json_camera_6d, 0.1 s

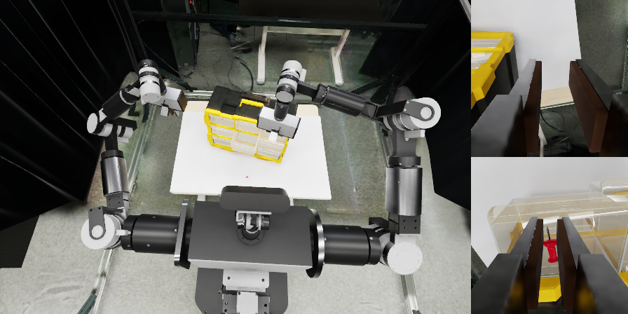R 154 -76 1022, 3 37 93, -93 -32 16, 8. L -252 -182 1060, 5 31 95, -96 -25 13, 16. Camera 1209, 0 -46 -89
{"right": {"position": [0.154, -0.076, 1.022], "rotation": [-0.360, 0.871, -0.336, -0.933, -0.325, 0.157], "gripper": 0.008}, "left": {"position": [-0.252, -0.182, 1.060], "rotation": [-0.273, 0.919, -0.284, -0.961, -0.245, 0.130], "gripper": 0.016}}

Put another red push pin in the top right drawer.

{"right": {"position": [0.162, -0.101, 1.040], "rotation": [-0.295, 0.881, -0.370, -0.955, -0.264, 0.133], "gripper": 0.003}, "left": {"position": [-0.252, -0.182, 1.060], "rotation": [-0.273, 0.919, -0.284, -0.961, -0.245, 0.130], "gripper": 0.015}}
